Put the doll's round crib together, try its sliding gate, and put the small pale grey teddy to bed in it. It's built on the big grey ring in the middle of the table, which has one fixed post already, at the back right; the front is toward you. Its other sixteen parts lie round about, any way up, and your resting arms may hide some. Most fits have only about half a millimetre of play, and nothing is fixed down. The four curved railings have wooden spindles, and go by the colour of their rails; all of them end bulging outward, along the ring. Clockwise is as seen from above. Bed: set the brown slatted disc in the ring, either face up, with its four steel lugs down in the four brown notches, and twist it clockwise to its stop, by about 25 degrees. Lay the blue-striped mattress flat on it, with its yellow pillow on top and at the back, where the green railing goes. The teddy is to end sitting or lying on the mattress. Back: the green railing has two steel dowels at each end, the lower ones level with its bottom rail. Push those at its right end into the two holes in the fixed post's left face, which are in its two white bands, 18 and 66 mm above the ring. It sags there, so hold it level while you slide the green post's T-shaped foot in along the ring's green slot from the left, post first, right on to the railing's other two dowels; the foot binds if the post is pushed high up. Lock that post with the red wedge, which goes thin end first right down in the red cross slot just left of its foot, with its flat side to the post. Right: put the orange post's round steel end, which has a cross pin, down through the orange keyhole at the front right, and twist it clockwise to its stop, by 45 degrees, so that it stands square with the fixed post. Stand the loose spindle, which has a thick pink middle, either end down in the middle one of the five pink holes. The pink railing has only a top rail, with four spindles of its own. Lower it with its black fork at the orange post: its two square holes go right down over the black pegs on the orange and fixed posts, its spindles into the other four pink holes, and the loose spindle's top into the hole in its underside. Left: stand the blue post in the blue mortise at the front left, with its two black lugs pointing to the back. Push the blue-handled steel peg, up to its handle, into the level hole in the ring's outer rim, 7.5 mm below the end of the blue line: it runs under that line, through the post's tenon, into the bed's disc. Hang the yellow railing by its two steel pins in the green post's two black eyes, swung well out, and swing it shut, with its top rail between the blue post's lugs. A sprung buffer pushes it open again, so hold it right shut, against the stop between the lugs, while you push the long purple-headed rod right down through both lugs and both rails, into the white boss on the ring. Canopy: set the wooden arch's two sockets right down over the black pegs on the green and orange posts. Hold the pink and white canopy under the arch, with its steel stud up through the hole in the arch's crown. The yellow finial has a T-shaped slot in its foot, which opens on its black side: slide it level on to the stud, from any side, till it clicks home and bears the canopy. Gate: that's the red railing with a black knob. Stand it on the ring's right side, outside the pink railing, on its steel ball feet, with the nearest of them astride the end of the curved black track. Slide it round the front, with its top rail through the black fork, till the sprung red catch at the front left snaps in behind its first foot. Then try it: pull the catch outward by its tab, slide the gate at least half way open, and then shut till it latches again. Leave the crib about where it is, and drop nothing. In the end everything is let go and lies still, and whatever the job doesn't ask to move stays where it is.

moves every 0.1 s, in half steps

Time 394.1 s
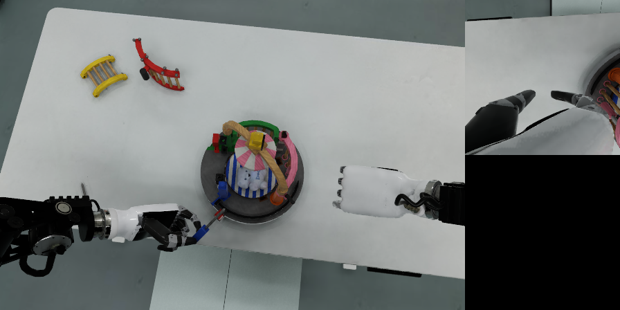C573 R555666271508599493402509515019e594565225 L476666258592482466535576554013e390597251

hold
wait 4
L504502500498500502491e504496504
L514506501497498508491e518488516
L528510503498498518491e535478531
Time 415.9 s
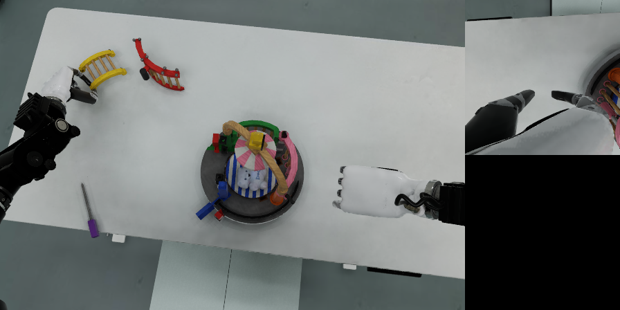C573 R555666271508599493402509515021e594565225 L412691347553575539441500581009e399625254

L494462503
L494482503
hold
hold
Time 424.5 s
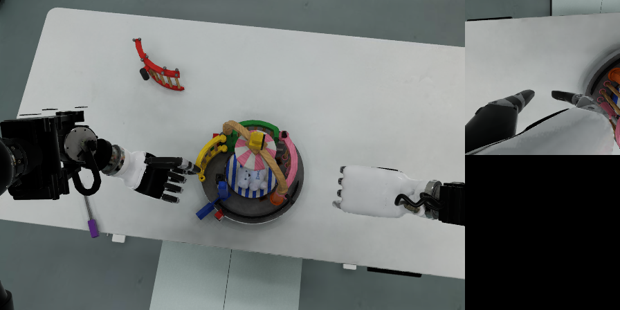C573 R555666271508599493402509515021e594565225 L477667292599508514492600499010e429578266

L500500500502500500523
L500500500500500500515
L500500498500500500505
hold
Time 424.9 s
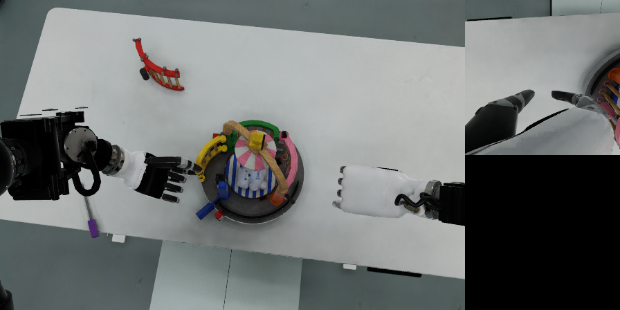C573 R555666271508599493402509515021e594565225 L477667292599508514492600499024e429578266

hold
hold
L488500499
L478500496
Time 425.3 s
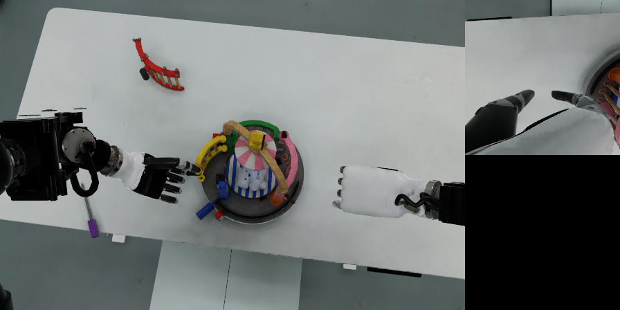C573 R555666271508599493402509515021e594565225 L477667292599508514492600500024e429578266

L472500497
L480500498
L480496498504502502500
L475492494506506503500
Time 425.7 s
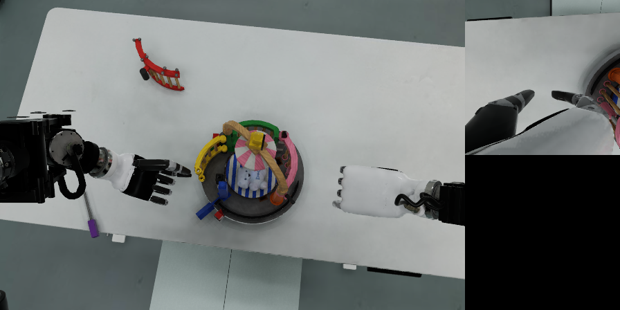C573 R555666271508599493402509515021e594565225 L472667291599508513492600501024e427578266

L474486497508508501500
L476484498510508501500
L469478495518514504500
L463468492527520505500
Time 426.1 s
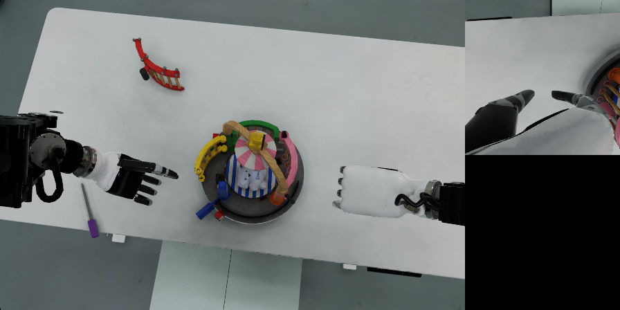C573 R555666271508599493402509515021e594565225 L465664288599511503489599513024e424573263

L463460492531522505505
L465458493531522505505
L465458493529522505505
L463460494531522505500
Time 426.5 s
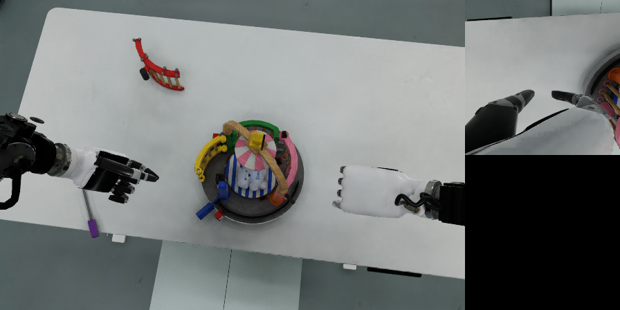C573 R555666271508599493402509515021e594565225 L456657285598517488488593535027e421565258

L463460494531522505505
L465460495531522505500
L465460495531524505500
L465458493531524505500
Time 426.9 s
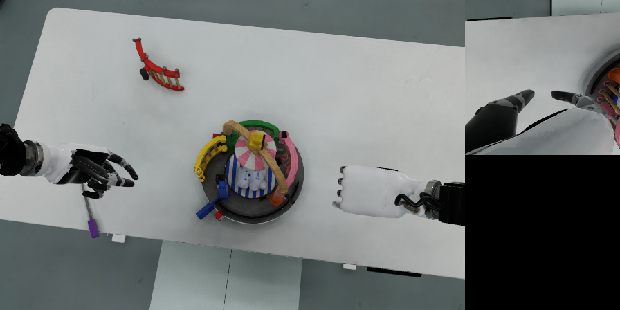C573 R555666271508599493402509515021e594565225 L448651282593526475491583555029e414559250

L463458496531522505505
L465458495530522503505
L482472500518512500500
L500486504508502497500
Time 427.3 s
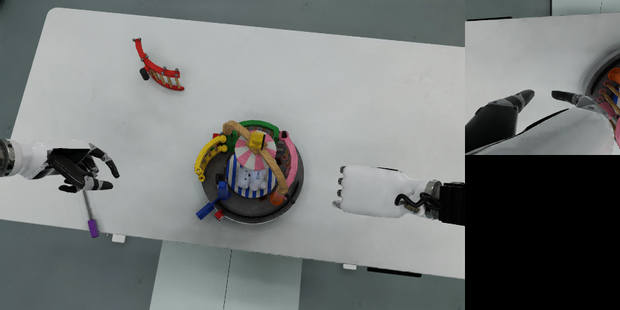C573 R555666271508599493402509515021e594565225 L442645281589533469496573568031e408555242

L502496502
hold
hold
L502502500e498502502
L502508498500504500500e496506504
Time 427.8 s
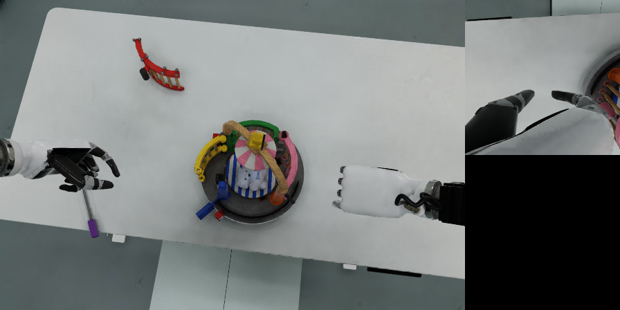C573 R555666271508599493402509515021e594565225 L443645281589533468497573568031e408555242

L503520492500510502500e495512511
L501532488500512504500e491518515
L503540486500514504500e488524519
L504546483502518502500e484530522
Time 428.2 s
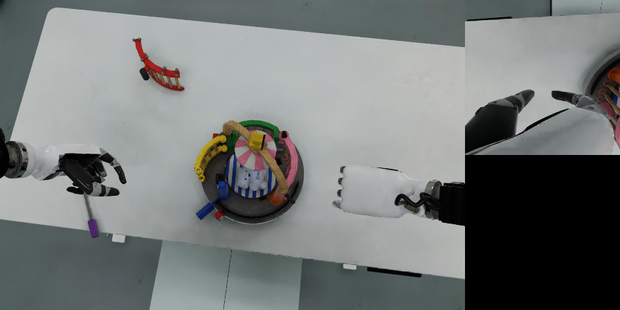C573 R555666271508599493402509515021e594565225 L444651278584536459503572570031e406559245

L504552482504522502500e480536524
L504556478504524502500e478542524
L504558478506524499500e474546523
L506560479510526497500e472552521
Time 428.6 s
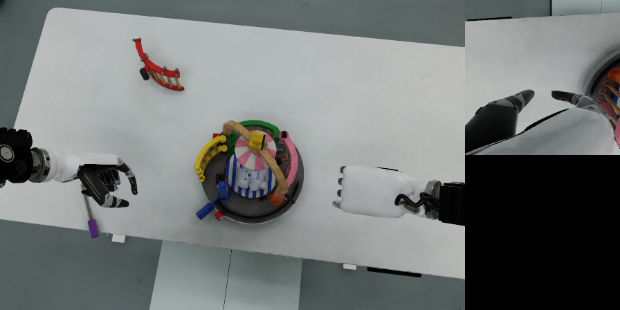C573 R555666271508599493402509515021e594565225 L446661275574540446518567573031e402567249

L506562481514526497500e470556517
L506560481516526494500e467560511
L504556483517524492500e465562507
L503554488521522492500e464562500
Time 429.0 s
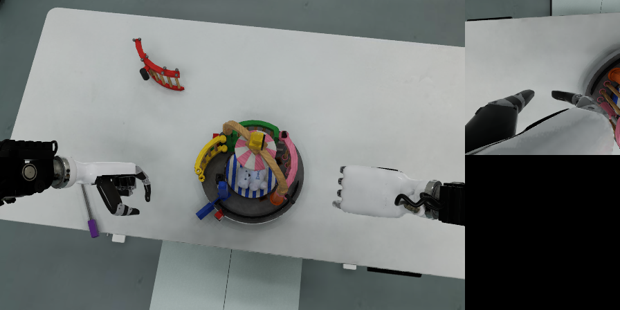C573 R555666271508599493402509515021e594565225 L449672274563546438537553576031e396578251

L499552490525522489500e463562494
L495548492527520489500e463562488
L489544495529518491500e462558480
L484540498531516493500e463554473
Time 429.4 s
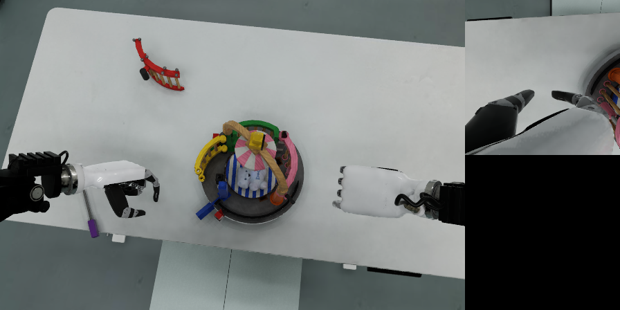C573 R555666271508599493402509515021e594565225 L449679274556557440554530579031e389589248

L476538498532516495500e465550469
L470534499532516497500e466546463
L462532498534514499500e468538459
L451530493532514501500e470532457
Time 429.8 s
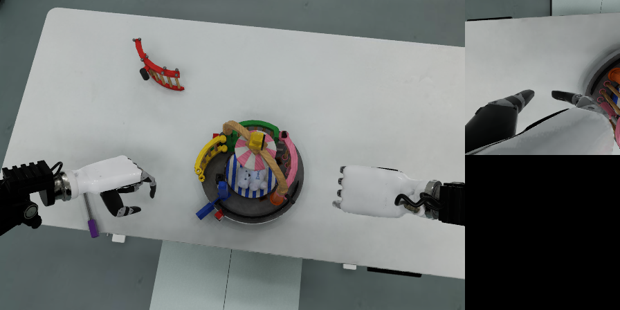C573 R555666271508599493402509515021e594565225 L445684276550571450566506575031e382598242

L447528489531514505500e471524455
L441528488531514509500e475518454
L438524484529516511500e478514456
L436522480525518514500e480508456
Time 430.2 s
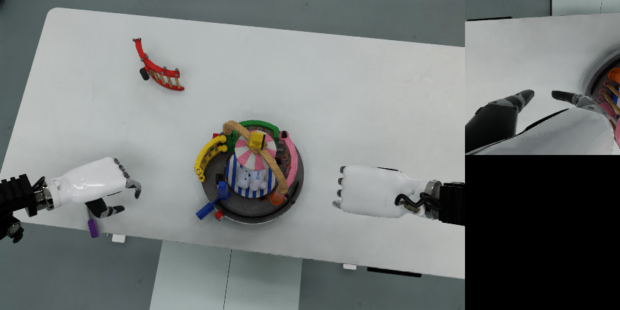C573 R555666271508599493402509515021e594565225 L435687277540585464576492565031e378601233

L433524474523518514500e484504459
L433524470520518516500e486500463
L437520472518518516500e489496467
L441516472516518517500e491494469
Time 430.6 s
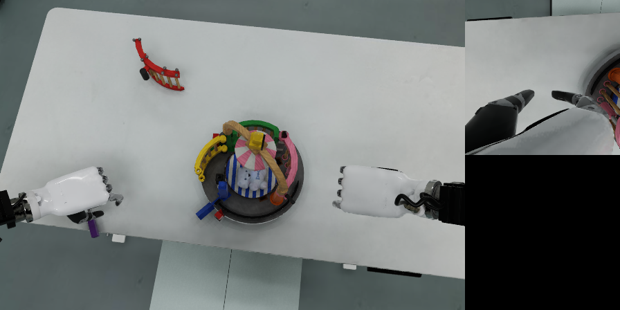C573 R555666271508599493402509515021e594565225 L423689274526593475586490551031e375601226

L445514471512518517500e491494473
L451514471508516515500e494492478
L457514472505512512500e496492482
L466508479505510510500e497494486
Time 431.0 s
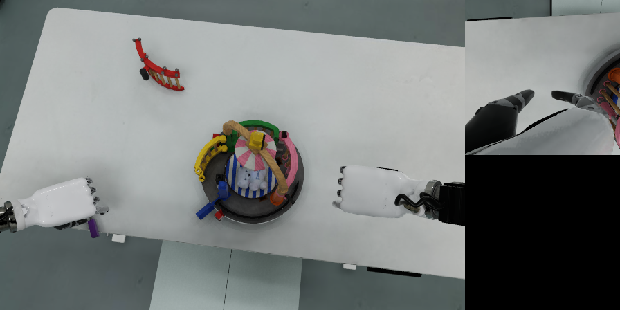C573 R555666271508599493402509515021e594565225 L415690270514597480592495540031e374600222

L474506484503508508500e497496490
L485506487500504504500e499498494
L491504493e500498498
L496502496
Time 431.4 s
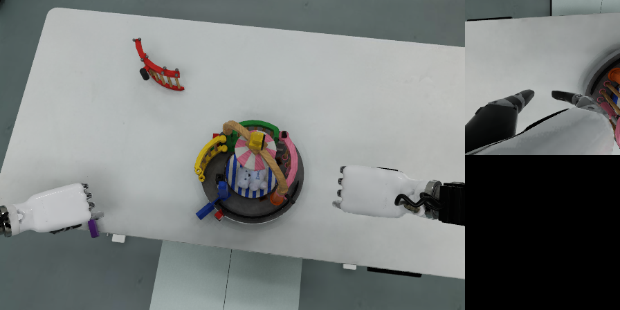C573 R555666271508599493402509515021e594565225 L413691268511597480593497537031e374600221

hold
hold
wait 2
L500506502
L500510500
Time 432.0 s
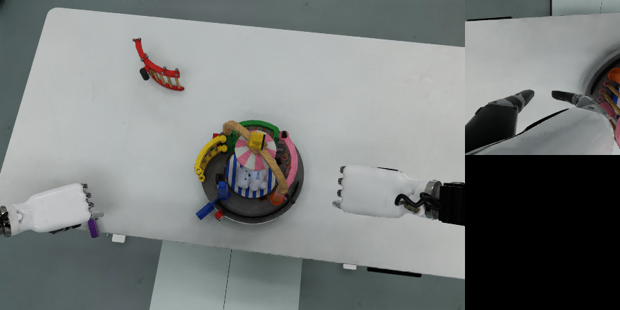C573 R555666271508599493402509515021e594565225 L412692268511597481593497537031e374600221

L502512498
L502512496
L502514496
L502512496
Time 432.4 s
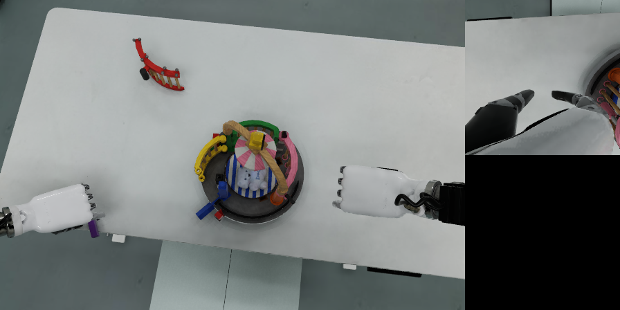C573 R555666271508599493402509515021e594565225 L412694268511598481593497537031e374601222

L502510496
L501510494
L501512494
L502512496500498500500
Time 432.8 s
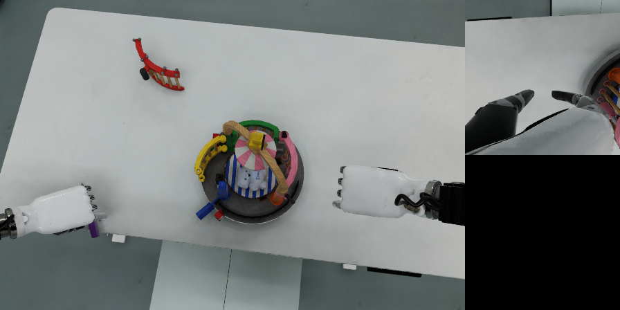C573 R555666271508599493402509515021e594565225 L413695268511598481593497538031e374603222

L502512496
L501512494
L502508496
L500508496
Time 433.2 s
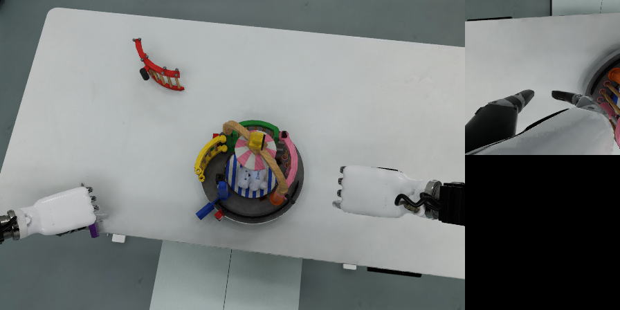C573 R555666271508599493402509515021e594565225 L413697267511598482592496538031e374604222

L500508496
L500506496498500500484
L502504496498500500484
L500502498500500500492
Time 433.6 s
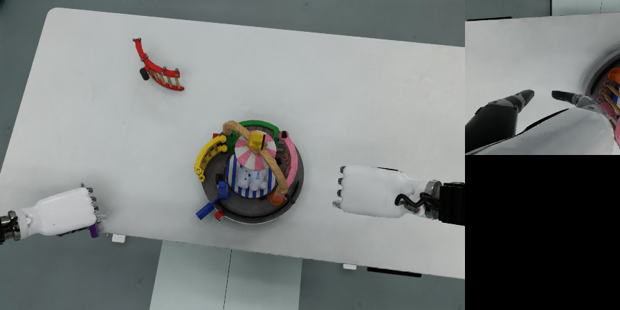C573 R555666271508599493402509515021e594565225 L413698267511598481592497538019e374604222

hold
hold
hold
L502504498
L502506498
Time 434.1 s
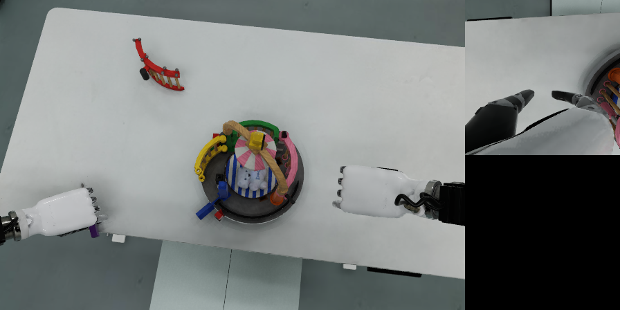C573 R555666271508599493402509515021e594565225 L413698267511598481592496538019e374604222

L500504500500498500482
L498502500500498500482
L500500500500500500491
L500500500500500500491
L500500500500500500491
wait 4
L508472501496498496491
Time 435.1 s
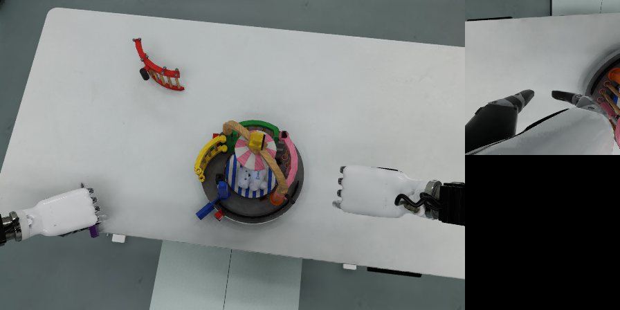C573 R555666271508599493402509515021e594565225 L413698267511598482592496539013e374605222

L517444504493496493491
L534434517490490483491
L548442521484484475491
L556446523481484474491
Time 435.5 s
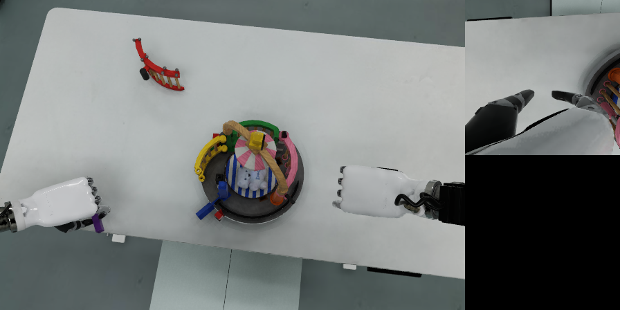C573 R555666271508599493402509515021e594565225 L421687269527592472587489548013e374601222

L560446522481486472491
L562446520481486472491
L562446520481484472491
L562444520481484472491
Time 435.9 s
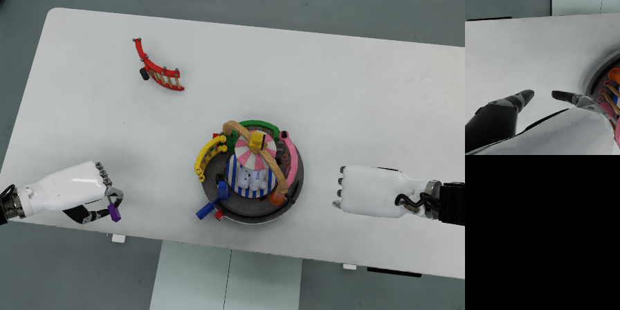C573 R555666271508599493402509515022e594565225 L433677273549579464577480561013e374602223

L560446520481484472491
L562446520481484472491
L562446520481484472491
L562446518481484470491
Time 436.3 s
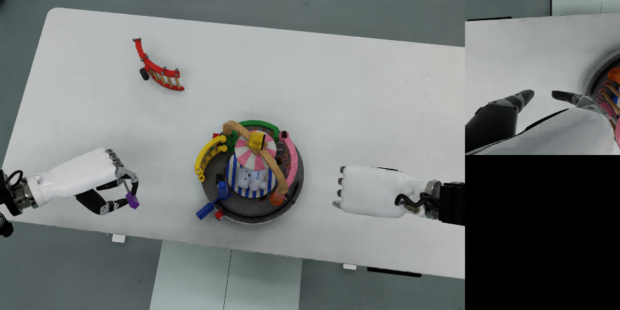C573 R555666271508599493402509515022e594565225 L445666277569562462563476574013e375604225

L562446518481484470491
L562446518481484472491
L562446518481486472491
L562446516481486472491
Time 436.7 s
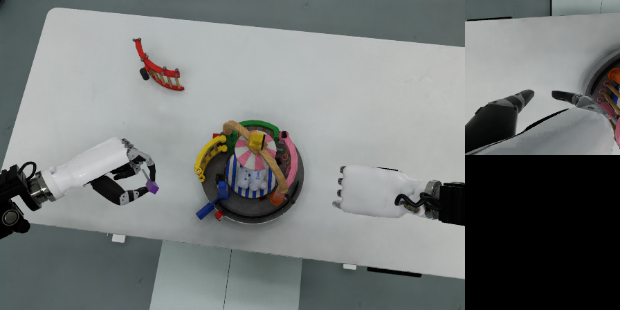C573 R555666271508599493402509515022e594565225 L457656280584540464548476584012e375607226

L564446516481484472491
L564444514481484470491
L564444516481484470491
L564446516481484470491
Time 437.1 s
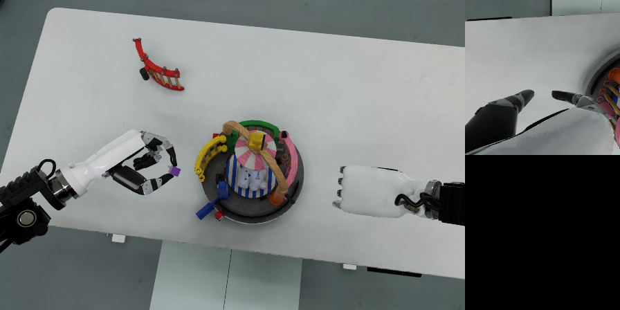C573 R555666271508599493402509515022e594565225 L469646284594517472531481593012e377612229

L566444514481486470491
L566442514481486470491
L566440514481484470491
L543462506488492481491
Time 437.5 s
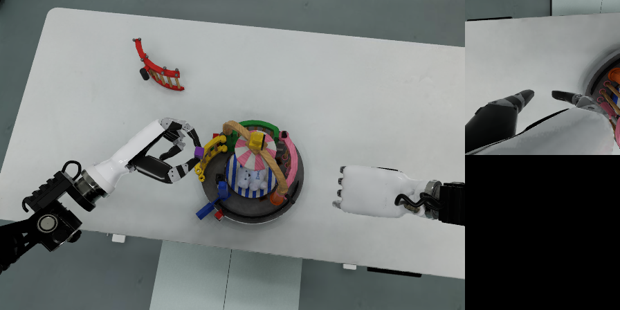C573 R555666271508599493402509515022e594565225 L481636287598495482517489598012e380619232

L518484496497500492491
L502496500
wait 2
R496498504e498500502
R487490515502500498500e496498502
